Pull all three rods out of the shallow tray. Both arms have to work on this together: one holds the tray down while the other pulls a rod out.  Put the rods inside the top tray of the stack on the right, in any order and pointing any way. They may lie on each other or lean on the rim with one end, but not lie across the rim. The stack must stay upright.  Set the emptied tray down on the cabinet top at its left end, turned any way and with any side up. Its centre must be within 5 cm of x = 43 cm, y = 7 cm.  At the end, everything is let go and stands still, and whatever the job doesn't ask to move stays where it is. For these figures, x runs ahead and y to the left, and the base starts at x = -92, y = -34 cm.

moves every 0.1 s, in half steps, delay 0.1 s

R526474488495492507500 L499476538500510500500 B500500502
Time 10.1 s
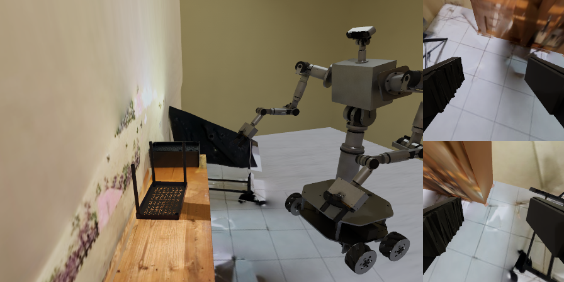C520 R547665684437575478468500595072e663613729 L633679491438575479466498594072e748614528 E500532

R545446480493482514500 L496446577498522499500
R558444481494480517495 L494436592498526499500e520492475
R559442483494482517495 L495436590500526500500e516490463
R560444481493480514500 L496440586499526497500
R556444480492480516500 L495440590498526499500
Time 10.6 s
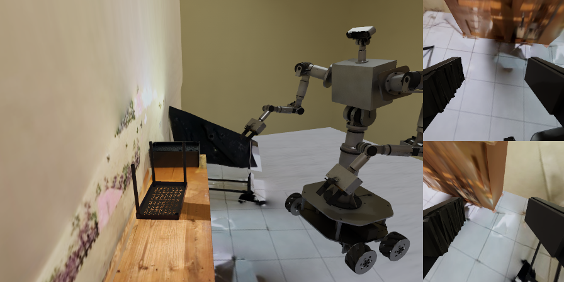C520 R560652679433565464455503589068e674613738 L633667511437577491485499599072e751612525 E500532

R558442481492480516494 L494436592500526500500
R560444481495480515494 L495436590500526500500e479496469
R558446481494482517495 L493436589500526500500e472494464
R561444478492480516500 L495438590498526499500
R559446479493480514500 L493436589497524501500
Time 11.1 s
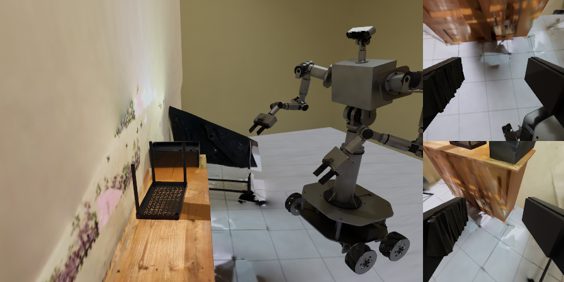C520 R578635671433549445438503578062e687607752 L633650536439579507511500599072e746612520 E500532

R559444479494480517500 L494436592500526500500
R536470490497488509500 L493458555502516501500e464498489
R509496499 L495484515e488498487
L500496500
L499494502
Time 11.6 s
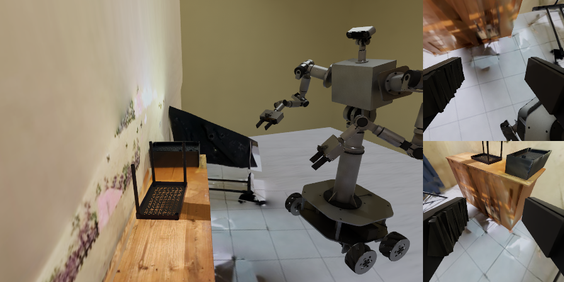C520 R586628668435542437431502573061e690603762 L632642549440579515523499597072e739612520 E500532

L499496502
L497496501
hold
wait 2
E500624
E500624
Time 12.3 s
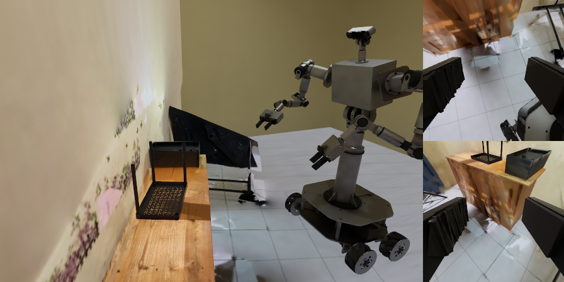C520 R586628668435542437431501573061e690603762 L632642548440579515523499597072e739612520 E500535

E500579
E500522
hold
hold
B504502499
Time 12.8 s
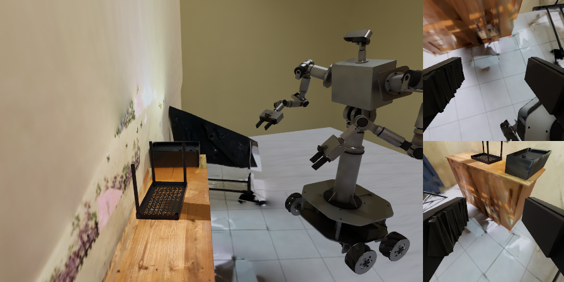C520 R586628668435542437431501573061e689603761 L632642548440579515523499597072e738612519 E500557

B509505498
B513507497
B516509497
B516510497
B516510497
B516510496
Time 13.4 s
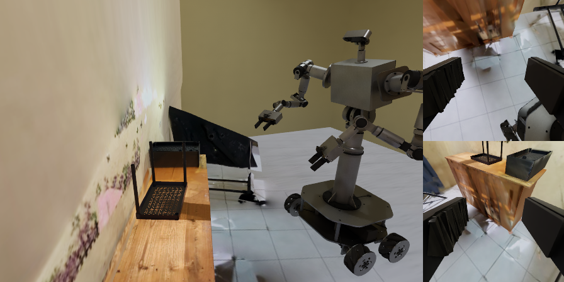C520 R583628665434542437431501573061e687603758 L628642545440579515523499597072e735612516 E500557

B517510496
B517510496
B517510496
B517510496
B516510495
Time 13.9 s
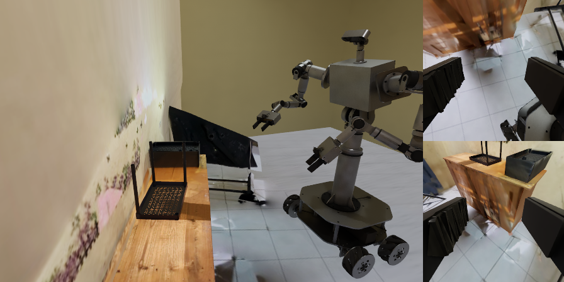C520 R579628662434542438432501573061e684603754 L624642542440579515524499597072e730612512 E500557

B516510496
B516510496
B517510496
B517510496
B517510496
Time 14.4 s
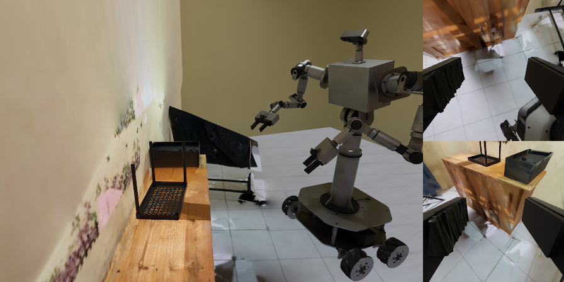C520 R575628658433542439433501574061e681603750 L618642538441579516525499597072e724612507 E500557

B517510496
B516510496
B516510496
B516510496
B516510496
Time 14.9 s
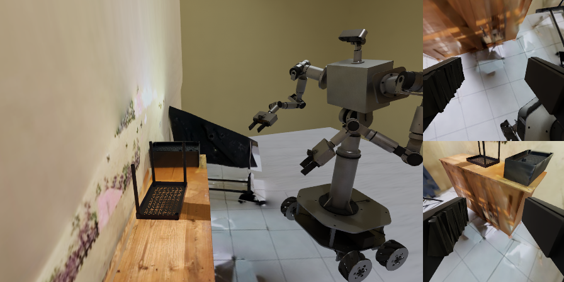C520 R571628655433542439434501575061e678603745 L613642534441579517526499596072e719612502 E500557

B517510496
B517510495
B517510495
B517510496
B516510496
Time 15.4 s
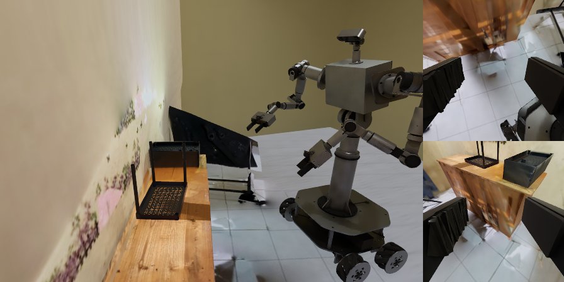C520 R567628653432542440434501575061e675603742 L608642531441579517527499596072e714612498 E500557

B516510496
B516510496
B517510496
B517510496
B517510496
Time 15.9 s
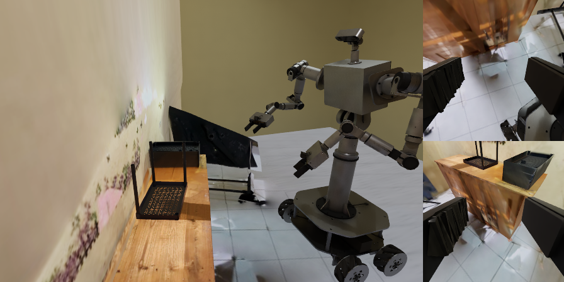C520 R563628649431542441435501576061e672603737 L602642527441579518528499596072e707612493 E500557

B517510496
B516510496
B516510496
B516510496
B517511496
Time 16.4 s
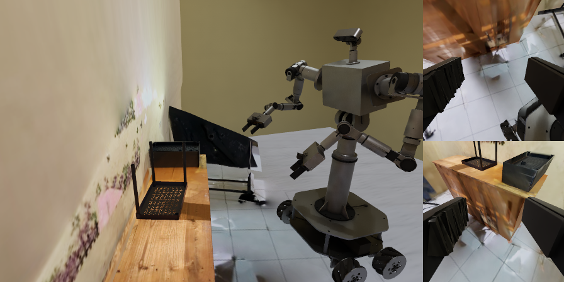C520 R559628646431542442436501577061e668603733 L597642524441579518529499596072e702612488 E500557

B517511496
B517511496
B517510496
B516510496
B516510496
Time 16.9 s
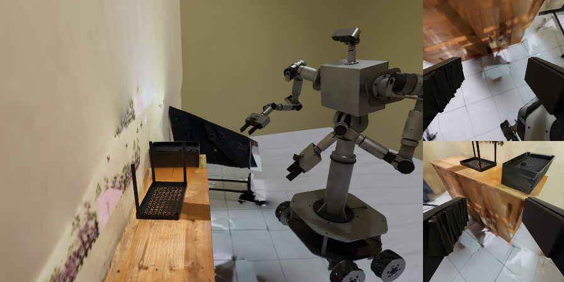C520 R555628643430542442437501577061e665603729 L592642520441579519530499595072e697612484 E500557

B516510496
B516510496
B517510495
B517510495
B517510496
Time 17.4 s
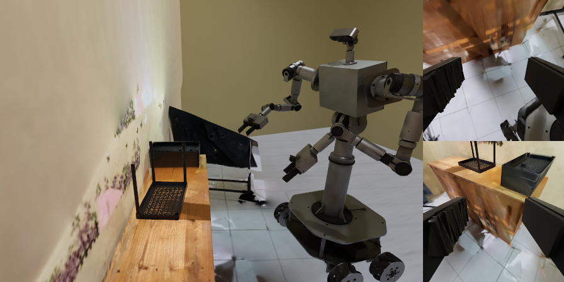C520 R551628640430542443437501578061e662603725 L587642517442579520531499595072e691612480 E500557

B517510496
B516510496
B516510496
B516510496
B516510496
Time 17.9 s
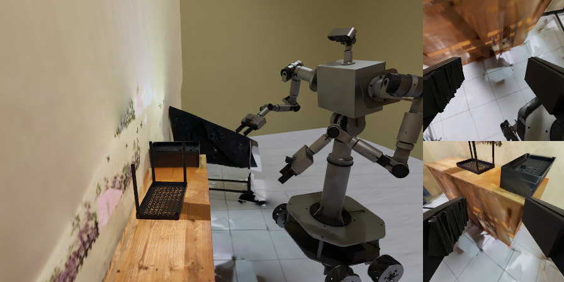C520 R546628637429542444438501579061e659603721 L581642514442579520532499595072e685612475 E500557

B517510496
B517510496
B517510496
B516510496
B516510496
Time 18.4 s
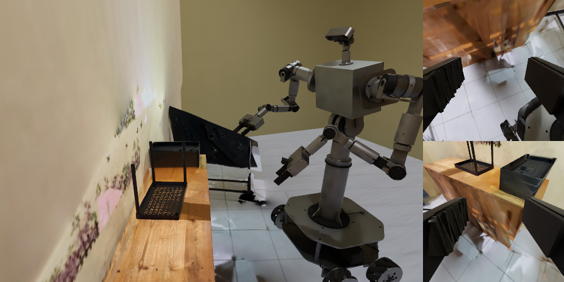C520 R543628635429542444439501579061e656603717 L576642511442579521533499594072e679612471 E500557

B516510496
B516510496
B517510496
B517510496
B517510495
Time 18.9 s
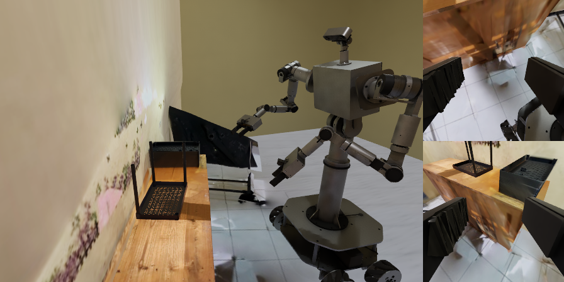C520 R538628632428542445440501580061e652603713 L570642507442579521534499594072e673612467 E500557

B517510496
B516510496
B516510496
B516510496
B516510496
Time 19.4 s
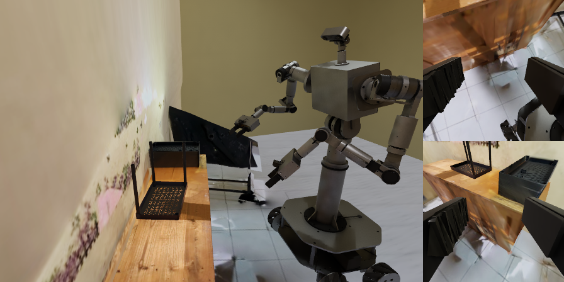C520 R534628629427542446441501580061e648603709 L565642504443579522535499594072e667612463 E500557

B517511496
B517511496
B517511495
B517510496
B516510496
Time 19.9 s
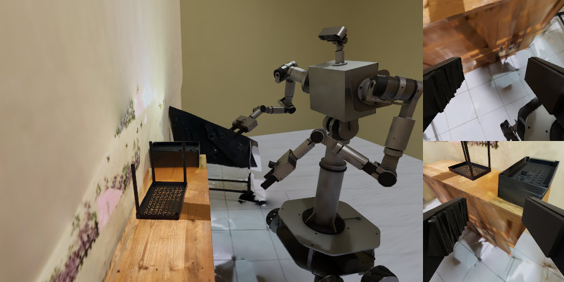C520 R530628626427542447442501581061e645603705 L559642501443579523536499593072e661612458 E500557

B516510496
B516510496
B516510496
B516510496
B516510496
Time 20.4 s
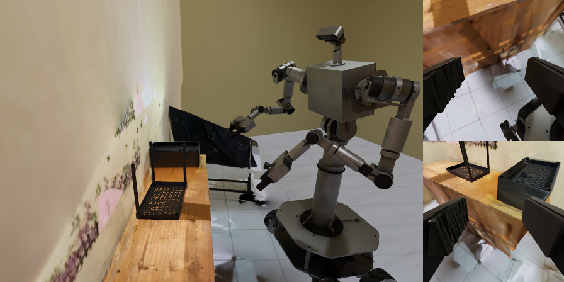C520 R525628623426542447442501582061e642603701 L554642498443579523537499593072e655612454 E500557

B517510496
B517510495
B517510495
B517510496
B516510496
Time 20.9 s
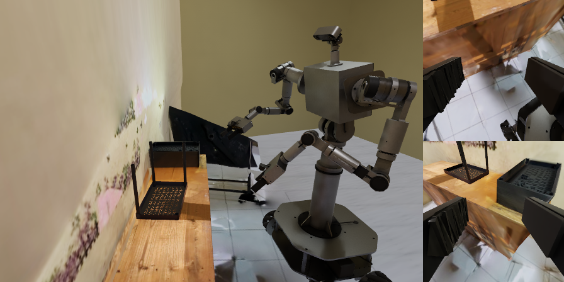C520 R521628621426542448443501582061e638603698 L549642496443579524538499593072e650612451 E500557

B516510496
B516510496
B516510496
B517511496
B517511496
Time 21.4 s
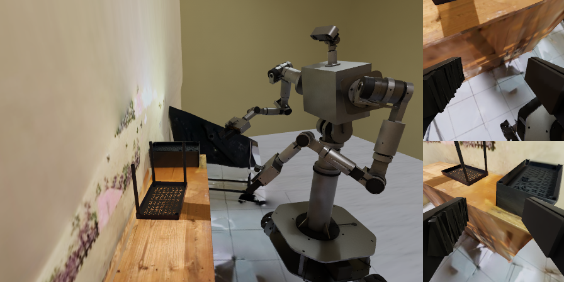C520 R517628618425542449444501583061e635603694 L543642493443579524539499592072e644612447 E500557

B517511496
B517510496
B516510496
B516510496
B516510496
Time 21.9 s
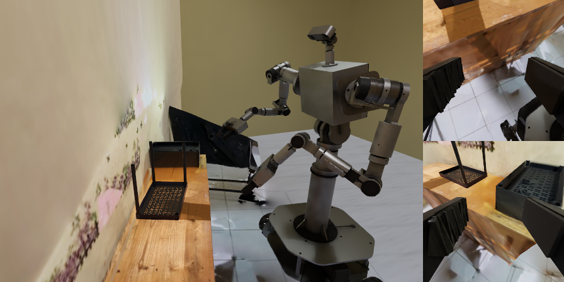C520 R512628615425542450445501583061e631603690 L537642489444579525540499592072e637612443 E500557

B516510495
B516510495
B516510496
B517510496
B517510496
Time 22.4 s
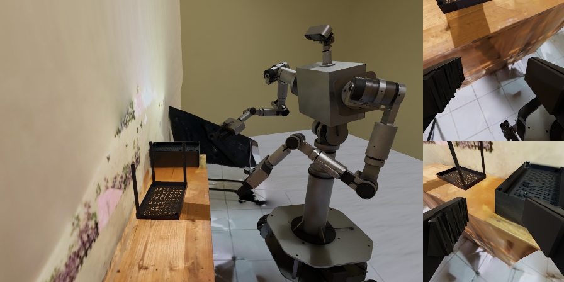C520 R509628613424542450446501584061e628603686 L532642487444579525541499591072e631612439 E500557

B517510496
B517511496
B516511496
B516511496
B516510496
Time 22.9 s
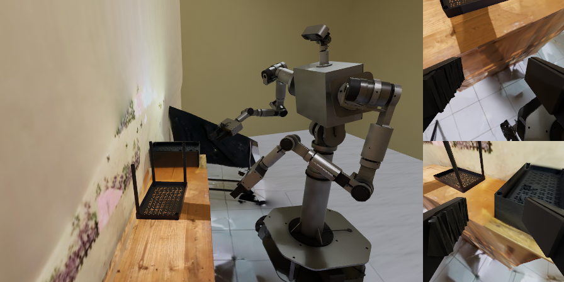C520 R504628611424542451446501584061e624603682 L526642484444579526542499591072e625612436 E500557

B516510496
B516510496
B516510496
B517510496
B517510496
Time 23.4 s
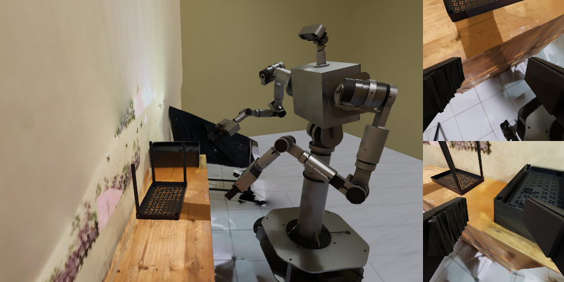C520 R500628608423542452447501585061e620603679 L520642482445579527542499591072e619612432 E500557

B517510496
B516510495
B516510495
B516510496
B516510496
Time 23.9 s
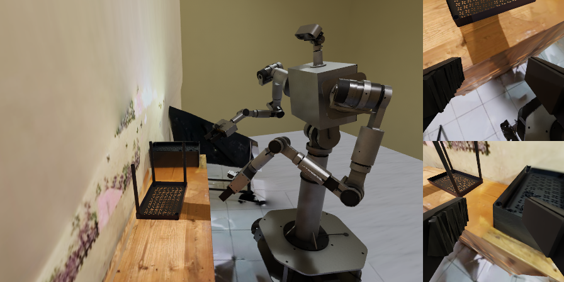C520 R495628606423542453448501586061e617603675 L515642479445579527543499590072e613612428 E500557

B517511496
B517511496
B517511496
B516510496
B516510496
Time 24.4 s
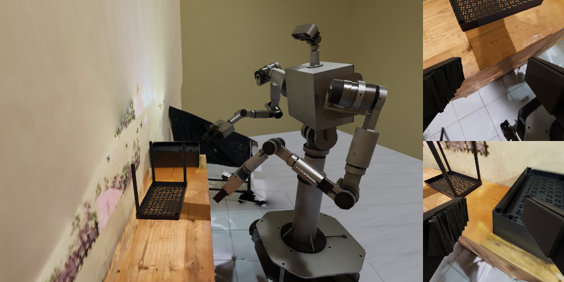C520 R491628603422542454449501586061e613603671 L509642476445579528544499590072e606612425 E500557

B516510496
B516510496
B517510496
B517510496
B517510496
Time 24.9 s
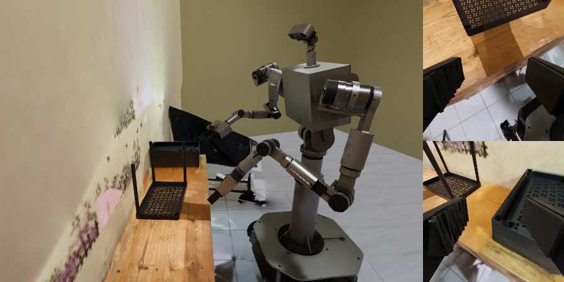C520 R486628601422542454450501587061e609603668 L503642474445579528545499589072e600612421 E500557

B516511495
B516511495
B516511496
B516510496
B516510496
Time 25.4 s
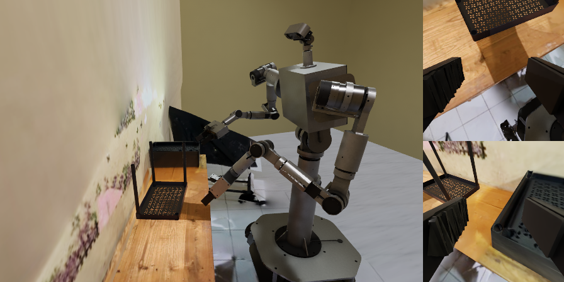C520 R481628598421542455451501587061e605603664 L497642471446579529546499589072e593612417 E500557

B516510496
B516510496
B517510496
B517510496
B517510496
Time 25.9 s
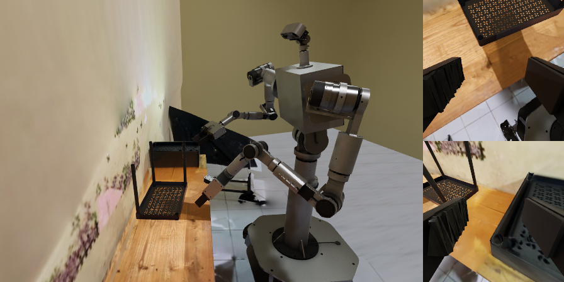C520 R477628597421542456452501588061e601603661 L492642469446579529547499588072e587612414 E500557

B517511496
B516511496
B516511496
B516510496
B516510496
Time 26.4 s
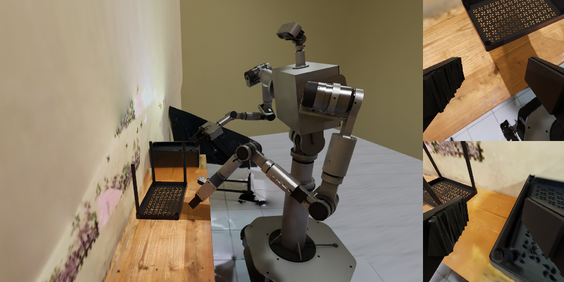C520 R473628594420542457453501588061e597603657 L486642466446579530548499588072e581612411 E500557

B516510496
B516510496
B517510495
B517510495
B517510496
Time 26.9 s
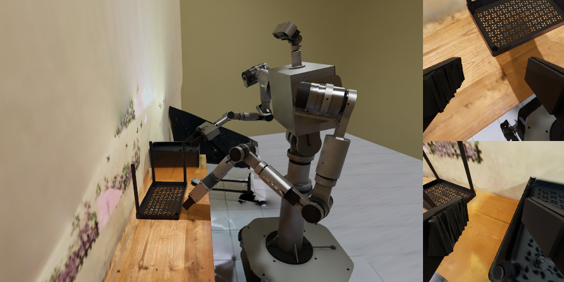C520 R468628592420542458454501589061e593603654 L480642464447579530549499587072e575612408 E500557

B516511496
B516511496
B516511496
B516510496
B516510496
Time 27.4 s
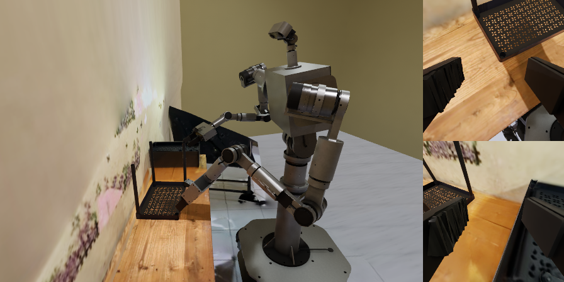C520 R463628590420542458454501589061e590603650 L474642462447579531550499587072e568612404 E500557

B516510496
B517510496
B517510496
B517511496
B516511495
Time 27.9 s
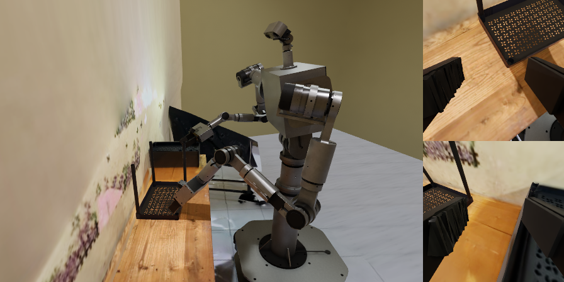C520 R459628588419542459455501589061e585603647 L468642460447579532551499586072e562612401 E500557

B516511496
B516510496
B516510496
B516510496
B516510496
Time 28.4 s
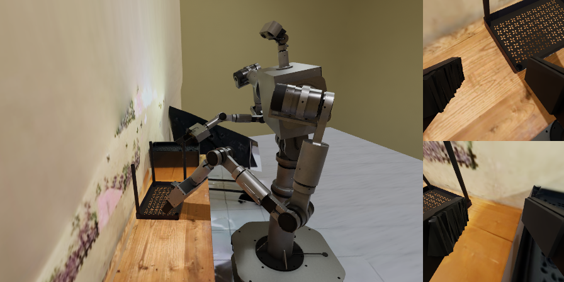C520 R454628586419542460456501590061e581603644 L462642458447579532551499586072e555612398 E500557

B516510496
B517511496
B517511496
B517511496
B517510496
